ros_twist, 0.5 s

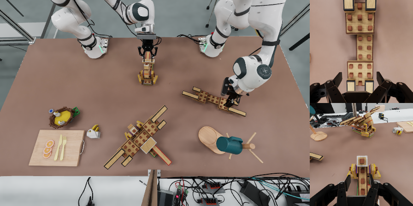R 220 -35 179, 73 -2 -69, -4 -100 -1, 54. L 501 521 92, 1 1 -100, -93 37 -1, 89. Camera 827 28 939, -34 -2 -94, 0 100 -2

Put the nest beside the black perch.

right_twist: {linear: {x: 0.000, y: 0.000, z: 0.001}, angular: {x: 0.00, y: 0.00, z: 0.00}}
right_gripper: {position: 0.054}
left_twist: {linear: {x: 0.000, y: 0.000, z: 0.000}, angular: {x: 0.00, y: 0.00, z: 0.00}}
left_gripper: {position: 0.090}
